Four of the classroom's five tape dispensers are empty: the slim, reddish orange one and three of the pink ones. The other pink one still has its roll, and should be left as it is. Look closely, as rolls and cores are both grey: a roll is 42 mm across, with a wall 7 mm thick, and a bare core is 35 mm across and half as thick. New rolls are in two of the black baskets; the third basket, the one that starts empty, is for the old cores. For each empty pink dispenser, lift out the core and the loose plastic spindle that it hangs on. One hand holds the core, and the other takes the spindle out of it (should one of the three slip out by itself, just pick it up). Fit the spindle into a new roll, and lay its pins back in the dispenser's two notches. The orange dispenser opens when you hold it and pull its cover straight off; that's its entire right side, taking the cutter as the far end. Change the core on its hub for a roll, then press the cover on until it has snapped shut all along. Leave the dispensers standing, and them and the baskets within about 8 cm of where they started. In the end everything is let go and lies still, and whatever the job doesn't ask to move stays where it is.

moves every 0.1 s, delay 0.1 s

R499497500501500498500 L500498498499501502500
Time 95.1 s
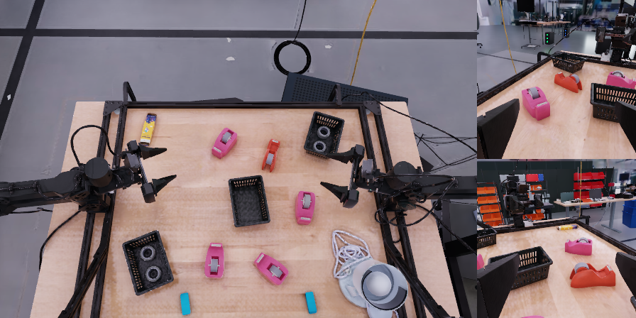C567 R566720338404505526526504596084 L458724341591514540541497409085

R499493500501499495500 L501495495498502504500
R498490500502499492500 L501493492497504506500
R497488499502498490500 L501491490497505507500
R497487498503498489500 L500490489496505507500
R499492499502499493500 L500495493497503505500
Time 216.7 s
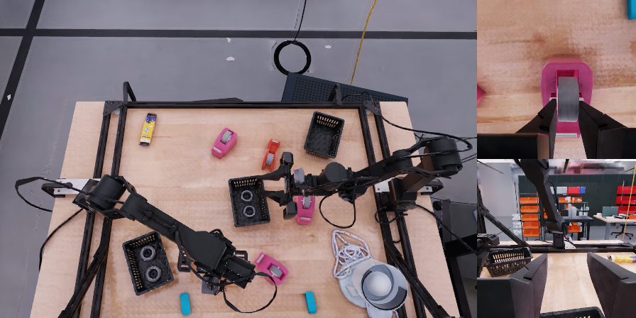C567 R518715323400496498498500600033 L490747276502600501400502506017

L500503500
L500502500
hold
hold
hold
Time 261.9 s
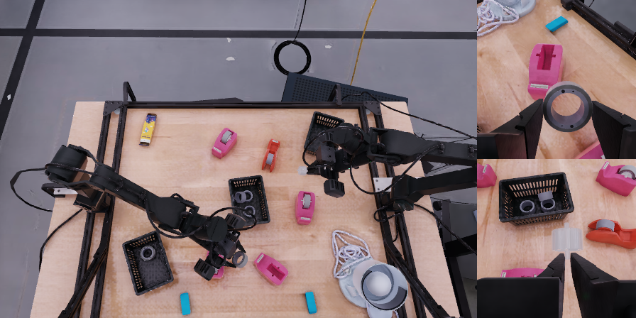C567 R554723336435576500500500600003 L510739280569565467451509413041

L546482545490486483490
L540482548491486483490
L534482550492486483490
L529481552493487483490
L523481551494489484490
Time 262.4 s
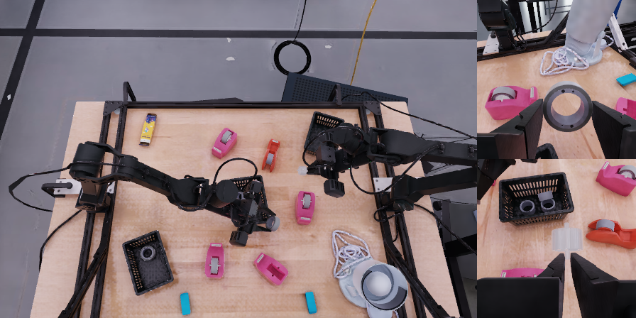C567 R554723336435576500500500600003 L531731303591536480477505403041

L517482549495490485490
L512483546496490486490
L508484541497492487490
L505487536497493489490
L502489531498494490490
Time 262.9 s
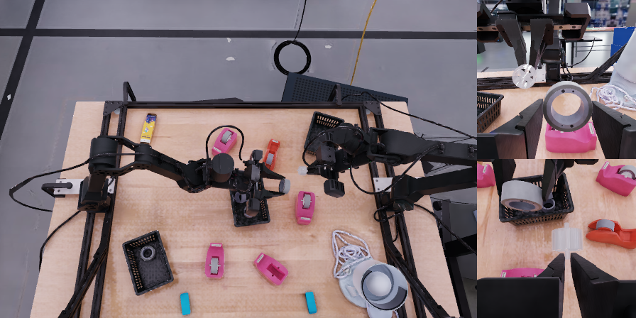C567 R554723336435576500500500600003 L538723326599511495495502400041

L500491525499495492490
L500494517499497495490
L500498510499498497490
L500498503
hold
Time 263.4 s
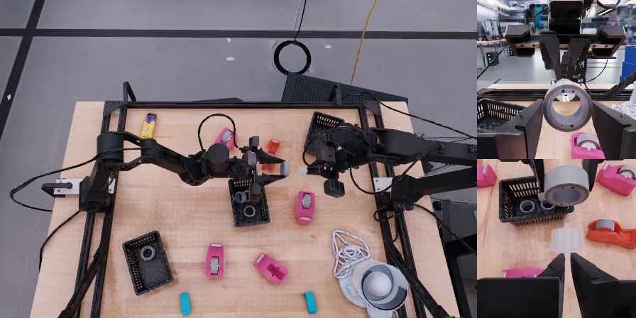C567 R554723336435576500500500600003 L538720336600501501501500400041

hold
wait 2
R498500499
R496500500
R492498500500499499498
R490498501
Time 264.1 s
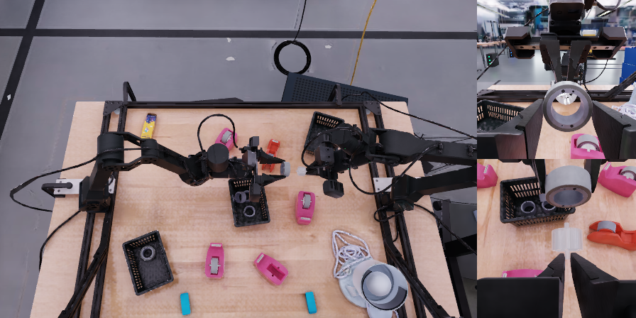C567 R553723336436577500499500600003 L538720336600500501501500400041

R492498501
R494499500
R494498500
R494498501501500501498
R495498501
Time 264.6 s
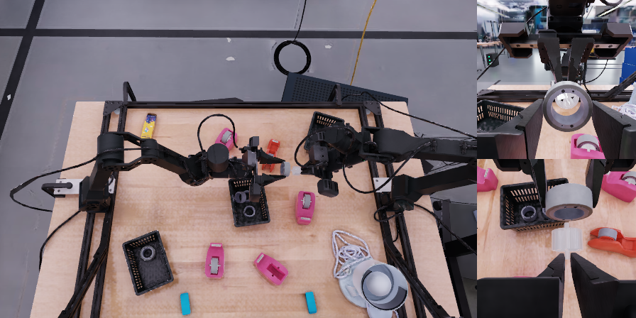C567 R550722336436577499499500600003 L538720336600500501501500400041

R495499500
R496499500
R496499500500499499498
R497499501
R498500501
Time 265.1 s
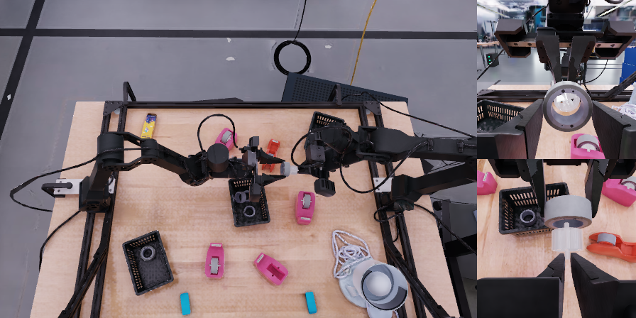C567 R547722336436577499498499600003 L538720336600500501501500400041

hold
hold
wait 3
R498500500
R496499499500500501498
R493498500
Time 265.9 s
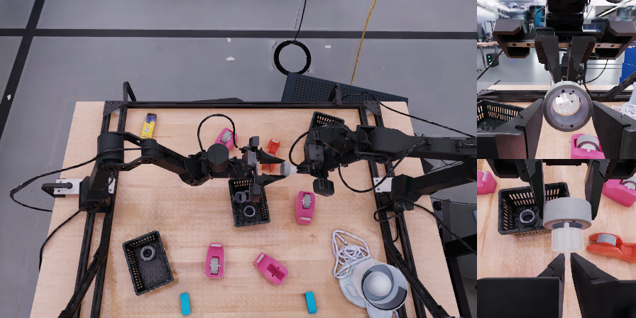C567 R547722336436577499498499600003 L538720336600500501501500400041

R493498501
R494498500
R495498500
R496500500
R495498500
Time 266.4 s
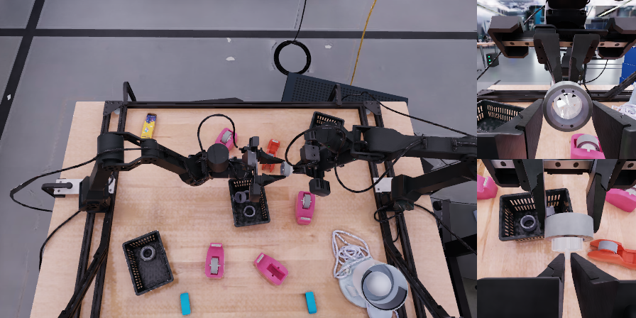C567 R544721336436577499498500600003 L538720336600500501501500400041

R495499501
R495499500
R497499500
R498499500
hold
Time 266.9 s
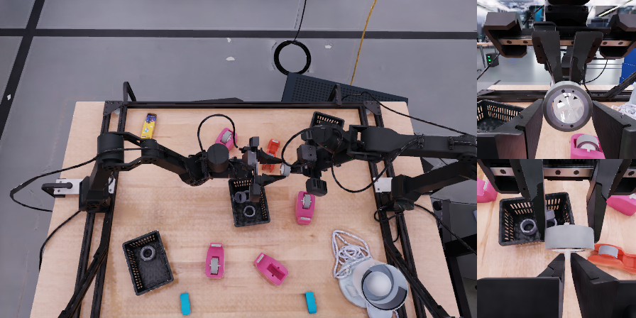C567 R542721336436577499498500600003 L538720336600500501501500400041

hold
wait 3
R500500500500501500514
R500500501500501500511
R500500500500500500508
hold
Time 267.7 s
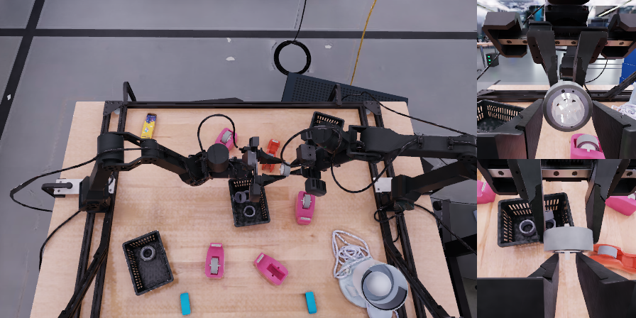C567 R541721336436576500499499600013 L538720336600500501501500400041

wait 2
R502499500
R503497500
R506493500
R509489500
R508490500500500499500
R506492500500500497500
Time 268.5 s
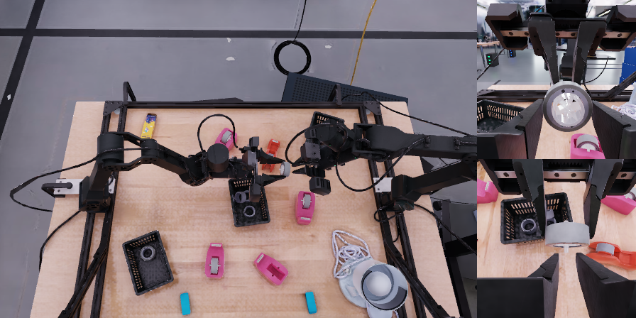C567 R544718336436577500498499600013 L538720336600500501501500400041

R504493500500500492500
R503494500500500487500
R500494501500500484507
R497494501500501482507
R494495501500500482509
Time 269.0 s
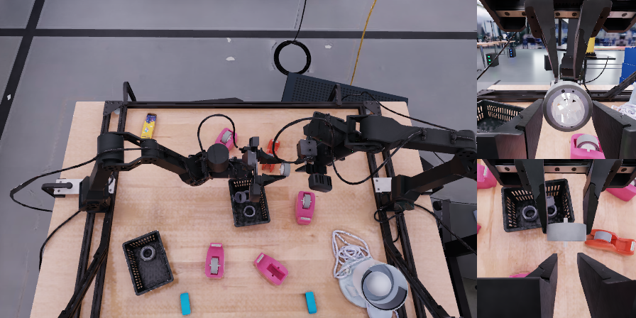C567 R545714336451587499498500600017 L538720336600500501501500400041

R493496501500500483506
R495498501500500489500
R496499500499500492506
R495498501500501494505
R495499500500501494500
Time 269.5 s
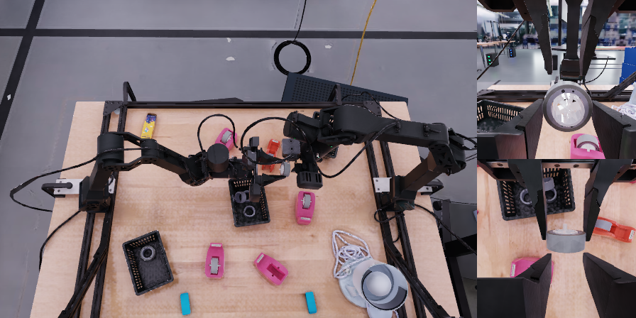C567 R542713336472596499498500600026 L538720336600500501501500400041

R496499501500500494500
R497499501500500495500
R497499501500500496500
R496500500500500496500
R498500501505478497500
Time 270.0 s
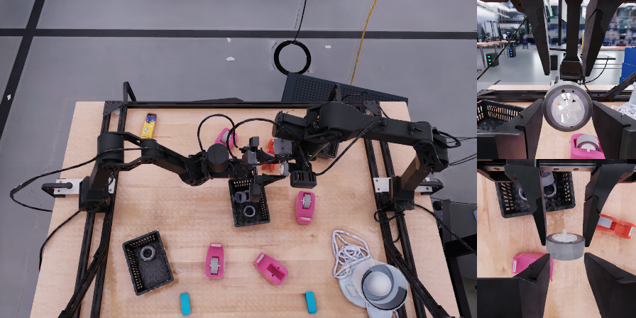C567 R540713336480598499498501600028 L538720336600500501501500400041

R500501500510457499500
R500500500512445500500
R500500500512446500500
R500500501512446500500
R501500501512446500500
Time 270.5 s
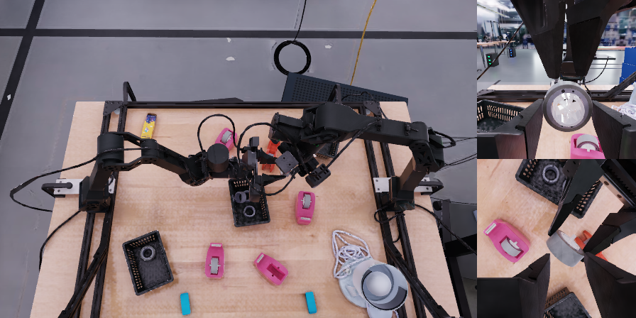C567 R539713335482598499430488570028 L538720336600500501501500400041

R501500500512446499500
R500500500512446500500
R500500501507467500500
R501500501502489500500
hold
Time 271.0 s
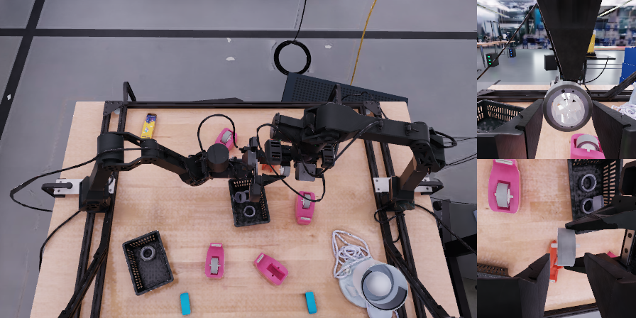C567 R540713335482598500402482498028 L538720336600500501501500400041

hold
hold
hold
R499503500
R499505500
R498507500
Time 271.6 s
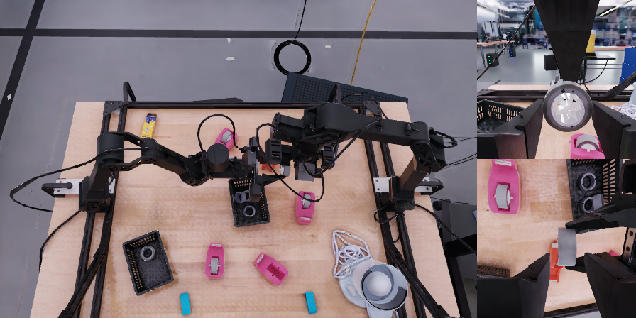C567 R540714335483598500402483500028 L538720336600500501501500400041

R498508500
R499506500
R499505500
R499503500
R499503500
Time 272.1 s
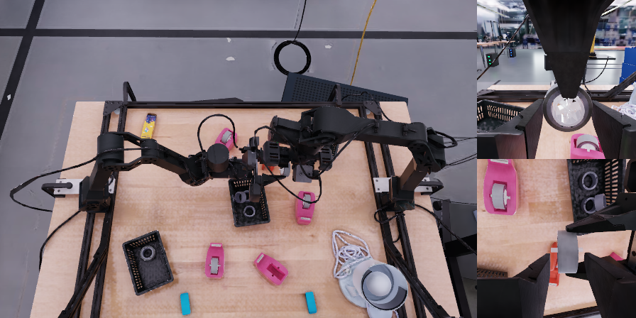C567 R539716335482598500402482500028 L538720336600500501501500400041

R499504500
R499504500
R500503500
R500503500
hold
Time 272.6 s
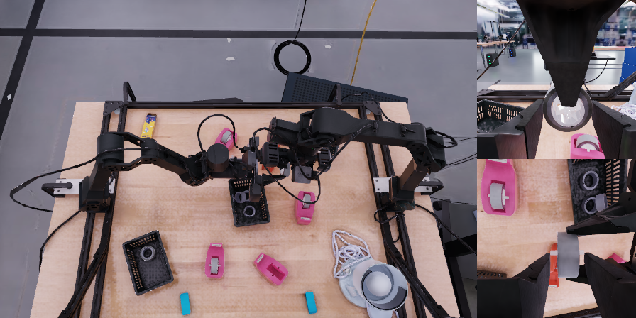C567 R539718335483598500402483500028 L538720336600500501501500400041

hold
R500500500500500500472
R500500500500500500472
R500500500500500500483
R501500500500500499483
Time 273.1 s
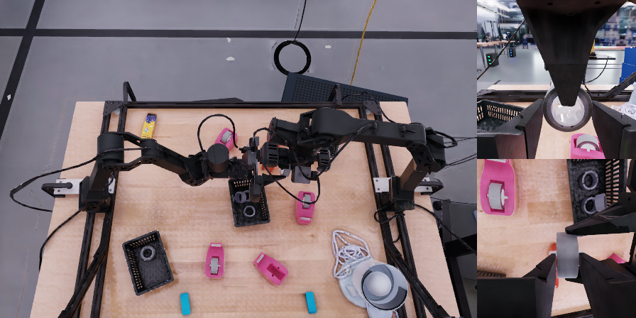C567 R539718335482598500402482500018 L538720336600500501501500400041

R500500500500500500483
hold
hold
hold
hold
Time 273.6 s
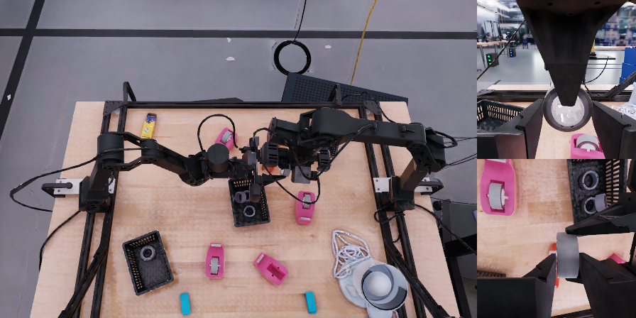C567 R539718335482598500402482500018 L538720336600500501501500400041

L500500500500501501514
L500500501500500500509
L500500500500500500508
hold
hold
hold
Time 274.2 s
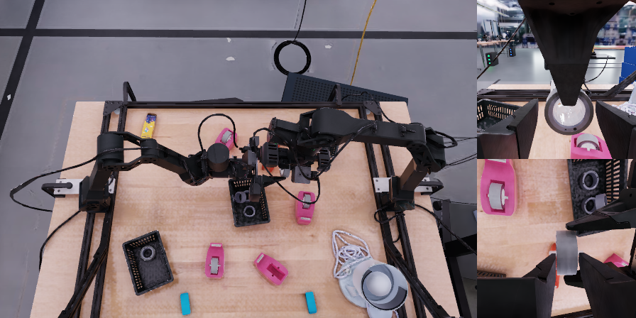C567 R539718335482598500402482500018 L538720336600501501501500400050

L496499500
L493499501
L489499500
L487498500
L486498501
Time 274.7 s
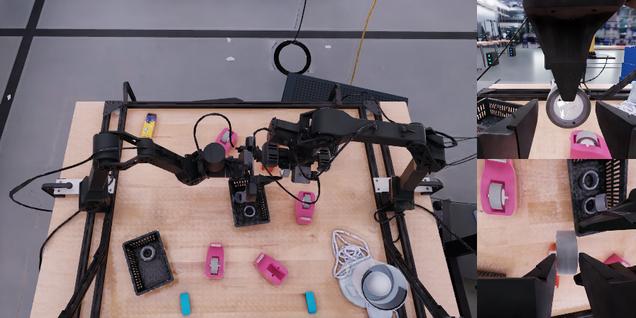C567 R539718335482598500402482500018 L535719336600501501501500400050

L485499500
L490500500
L491499500500500499500
L488499500
L485500500500500499500
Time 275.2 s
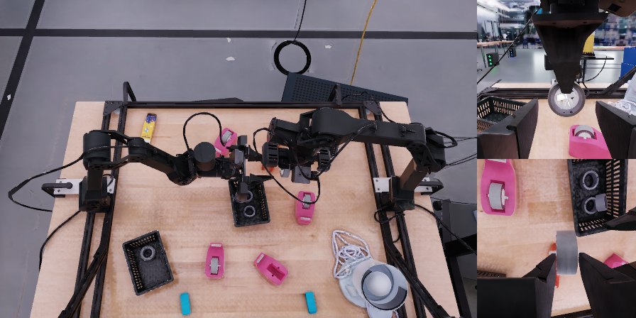C567 R539718335482598500402482500018 L529718336600500501501500400050

L486500500
L488499500
L489499500500500499500
L493500500
L493499500500500499505
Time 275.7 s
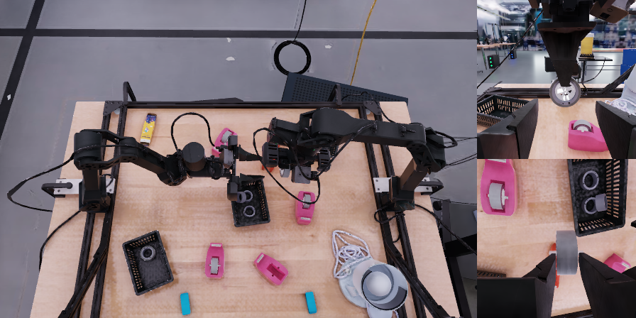C567 R539718335482598500402482500018 L523718336600498501501500400050

L492499500500500499505
L492500500
L493500500
L493500500
L494499500
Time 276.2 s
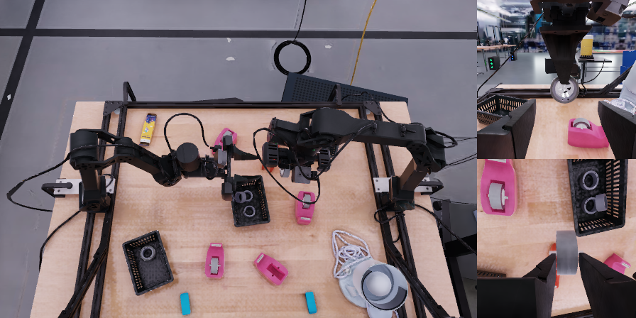C567 R539718335482598500402482500018 L519718336600497501501500400054

L495499500
L495500500
L495500500
L495500500500500499500
L495500500
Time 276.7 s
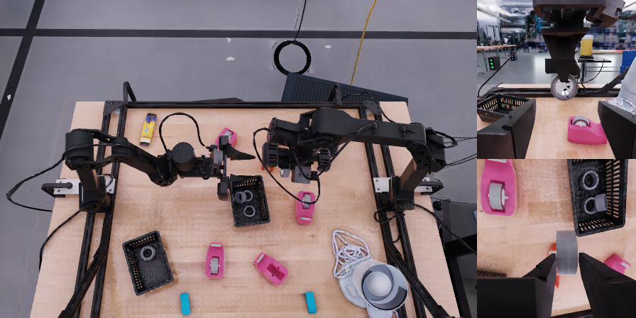C567 R539718335482598500402482500018 L517717336600497501501500400054

L496499500
L496500500
L496499500
L495500500
L495500500
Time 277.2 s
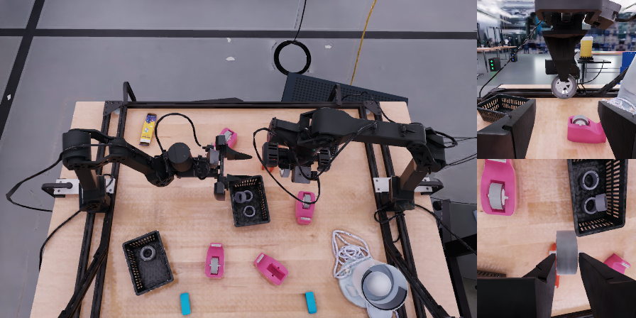C567 R539718335482598500402482500018 L514717336600496502502501400054

L496500500
L498500500
hold
hold
hold
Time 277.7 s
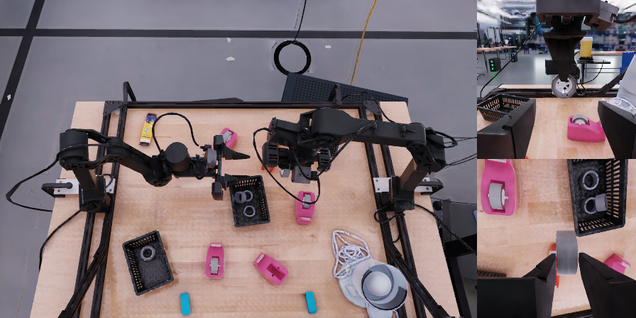C567 R539718335482598500402482500018 L513717336600496502502501400054

R497501494500497499490
R488505476500489498490
R479512452501479496490
R475518430502471494490
R479524414503466493490
R487527404504464494490
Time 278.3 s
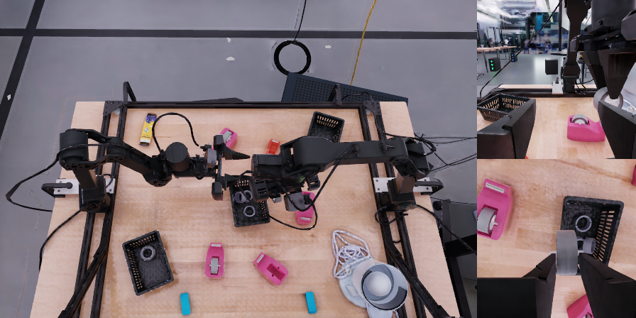C567 R531724313490599498406489469018 L513717336600496501501500400054

R497530403504464494490
R506529412504468495490
R510524431503475496490
R509516458502484497490
R504506484501493499490
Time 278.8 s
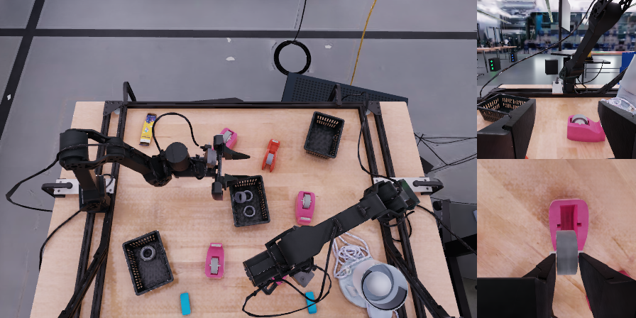C567 R534737272500600500435500424018 L513717336600496501501500400054

R500501497
hold
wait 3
R500504500
R500508500
R500513500500501499490
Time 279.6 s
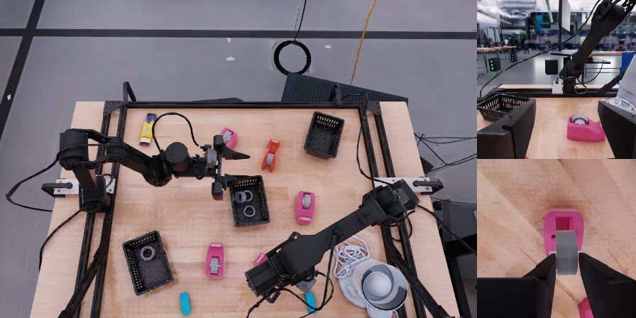C567 R534739269500600501438501422018 L513717336600496501501500400054

R499515499
R499514500
R499511500
R500510500
R500508499
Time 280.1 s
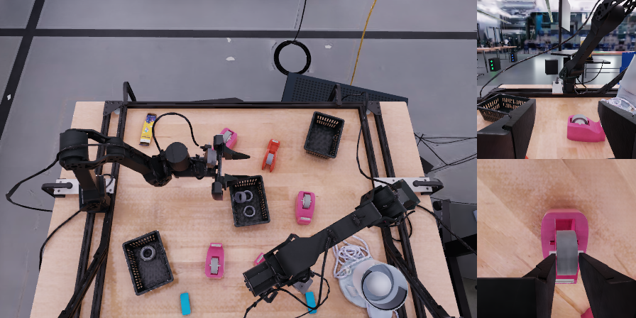C567 R534746270501600501437501422018 L513717336600496501501500400054

R500507499
R500503500
R500503500
R500505500
R501506499
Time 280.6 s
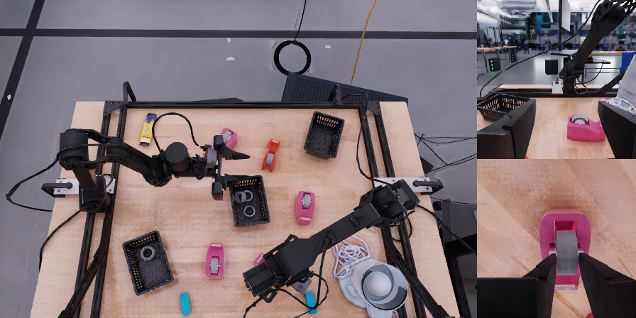C567 R534748270501600501437501422018 L513717336600496501501500400054

R501503499
R501502500
R500502500
R500502500
hold
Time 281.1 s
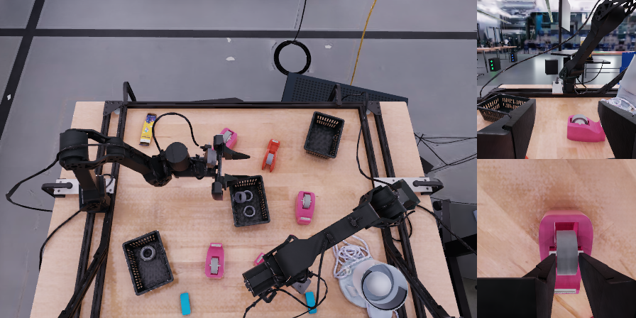C567 R534750270501600501437501422018 L513717336600496501501500400054

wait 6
R501501500500501500490
R501501499
hold
hold
hold
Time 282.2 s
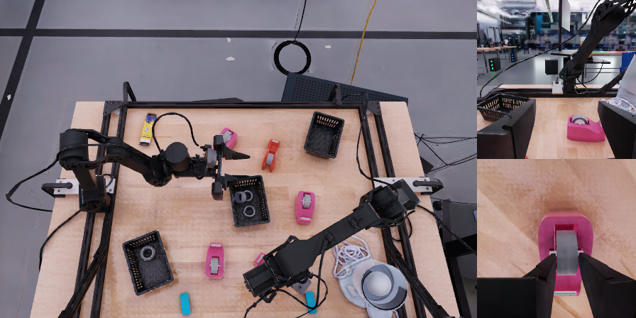C567 R534750269501600501436501423018 L513717336600496501501500400054

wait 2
R500501500
R500502500
R500504500
R500505500500499501490
R500504500
R499503500
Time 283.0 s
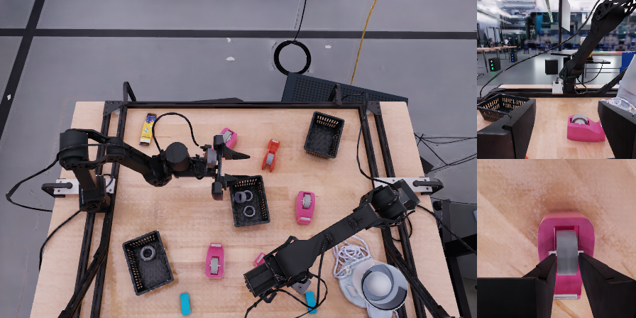C567 R534752269500600501436501423018 L513717336600496501501500400054

hold
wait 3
R500500500500500500514
R500500500500500500512
R500501500500500500510
hold
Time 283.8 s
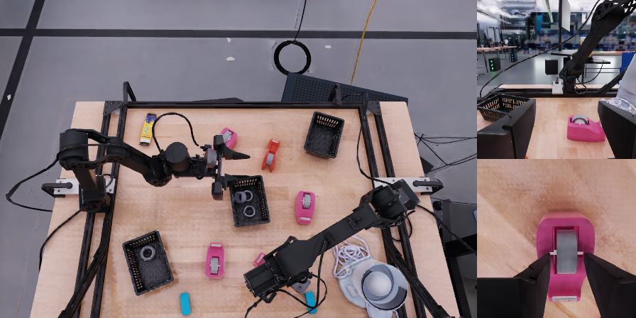C567 R534752269500600500436500423028 L513717336600496501501500400054

hold
hold
R501496500
R501491500
R500483499
R501478501
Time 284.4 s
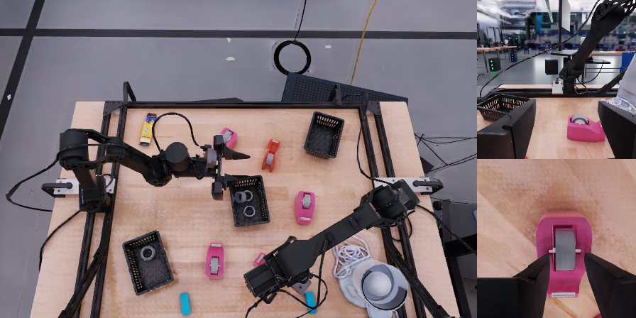C567 R534750269500600500437500423028 L513717336600496501501500400054

R500481500500500500491
R500487500500500500491
R500494500500500500493
hold
hold
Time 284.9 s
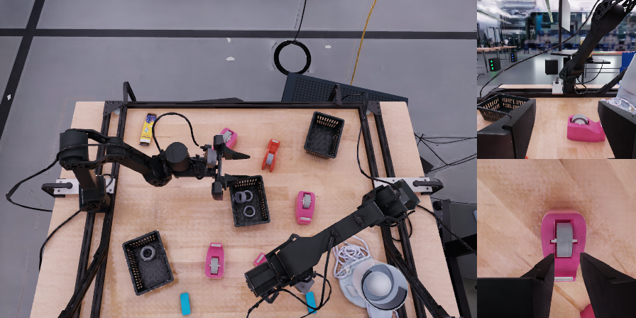C567 R534743269500600501437501423020 L513717336600496501501500400054

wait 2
R502500508499502499500
R505499515499504499500
R508500526498508498500
R510500532497510497500
R510499532497509497500
